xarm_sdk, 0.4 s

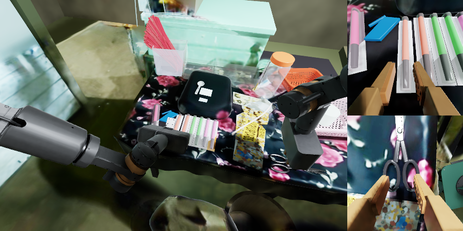R 576 -370 60, -5 -24 -97, -98 22 -1, 27. L 683 -1 44, 68 -19 -71, -28 -96 0, 19. Base. Head 0 52. Camera 341 -4 545, 64 0 -76, 0 -100 0
right.set_servo_cartesian([576.1, -370.0, 59.8, -179.7, -14.2, -102.8])
right.set_gripper_position(314)
left.set_servo_cartesian([683.3, -1.4, 43.7, -179.8, -44.7, -16.2])
left.set_gripper_position(221)
base.move(0.0, 0.0, 0.0)
head.move(0.0, 51.6)

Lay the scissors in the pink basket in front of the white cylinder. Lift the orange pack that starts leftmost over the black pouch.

right.set_servo_cartesian([580.0, -368.6, 37.5, -179.6, -14.1, -103.9])
right.set_gripper_position(298)
left.set_gripper_position(218)
